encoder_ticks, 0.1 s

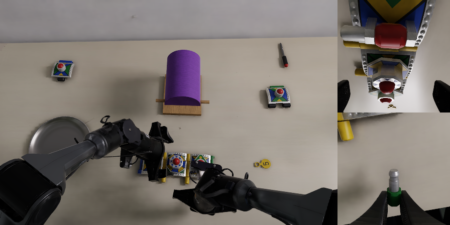R joints 55 97 -44 5 43 70, 109 -70 49, -6 2 -100, -21 -98 -1, 14. L joints -34 105 -53 -48 36 -86, 243 25 69, -1 -50 -87, 100 -2 0, 94. Camera 10 -1 872, 43 3 -90, 1 -100 -3
2671,3153,1544,2106,2540,2848,14,1656,3239,1442,1506,2460,1067,94

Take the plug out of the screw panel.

2683,3202,1502,2160,2541,2806,0,1656,3239,1442,1506,2460,1067,96
